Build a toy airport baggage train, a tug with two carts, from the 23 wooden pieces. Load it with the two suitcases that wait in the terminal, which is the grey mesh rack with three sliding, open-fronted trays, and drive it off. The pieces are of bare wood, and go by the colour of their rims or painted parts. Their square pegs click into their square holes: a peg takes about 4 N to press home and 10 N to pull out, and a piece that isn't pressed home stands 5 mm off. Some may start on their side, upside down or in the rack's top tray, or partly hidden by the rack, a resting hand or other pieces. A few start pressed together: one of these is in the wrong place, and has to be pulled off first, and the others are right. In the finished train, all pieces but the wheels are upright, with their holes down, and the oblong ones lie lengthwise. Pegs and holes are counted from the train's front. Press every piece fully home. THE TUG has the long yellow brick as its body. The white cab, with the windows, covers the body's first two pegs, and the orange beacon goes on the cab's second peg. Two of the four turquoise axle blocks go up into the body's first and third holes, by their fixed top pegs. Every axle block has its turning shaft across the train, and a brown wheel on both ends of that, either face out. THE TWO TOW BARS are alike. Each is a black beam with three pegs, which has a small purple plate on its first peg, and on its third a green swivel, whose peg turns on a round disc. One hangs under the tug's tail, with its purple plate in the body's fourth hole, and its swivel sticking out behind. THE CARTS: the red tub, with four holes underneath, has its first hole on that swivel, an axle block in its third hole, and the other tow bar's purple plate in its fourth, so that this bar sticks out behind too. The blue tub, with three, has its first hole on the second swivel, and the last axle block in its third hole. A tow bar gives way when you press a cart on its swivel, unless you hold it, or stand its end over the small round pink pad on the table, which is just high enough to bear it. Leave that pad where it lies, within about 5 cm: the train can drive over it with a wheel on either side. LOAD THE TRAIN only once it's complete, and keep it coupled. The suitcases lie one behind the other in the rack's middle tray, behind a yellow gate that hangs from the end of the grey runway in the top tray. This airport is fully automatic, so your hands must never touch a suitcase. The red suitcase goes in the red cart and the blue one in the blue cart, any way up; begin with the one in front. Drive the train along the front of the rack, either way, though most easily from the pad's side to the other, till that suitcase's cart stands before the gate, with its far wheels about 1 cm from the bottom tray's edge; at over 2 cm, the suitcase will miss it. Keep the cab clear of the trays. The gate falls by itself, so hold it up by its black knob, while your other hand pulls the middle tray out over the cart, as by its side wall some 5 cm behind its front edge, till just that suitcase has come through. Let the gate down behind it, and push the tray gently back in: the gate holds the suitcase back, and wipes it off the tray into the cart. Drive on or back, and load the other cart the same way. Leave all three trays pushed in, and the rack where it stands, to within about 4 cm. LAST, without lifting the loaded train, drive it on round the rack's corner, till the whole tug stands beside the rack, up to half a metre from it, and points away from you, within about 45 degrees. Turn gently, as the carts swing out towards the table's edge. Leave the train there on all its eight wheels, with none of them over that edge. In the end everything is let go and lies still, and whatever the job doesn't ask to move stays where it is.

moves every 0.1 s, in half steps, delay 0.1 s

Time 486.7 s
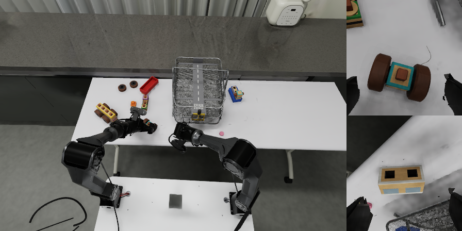C558 R523719356533588535429498570085 L462719372537576553591483461090

L499502504498494496500
L499502504498494496500
L499502504498492496500
L499502504498492496500
R504510504 L499502504498492496500
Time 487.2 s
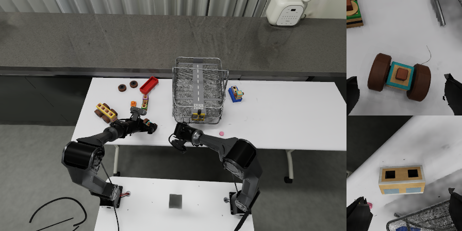C558 R523719355533588535429499570085 L462719372537576553591483461090

R507520507501500499500 L497502503498492496500
R512536511501498496500 L497502503498492496500
R514544511 L497502503498494496500
R512538508 L497504503497494497500
R510536510 L497504503497492497500
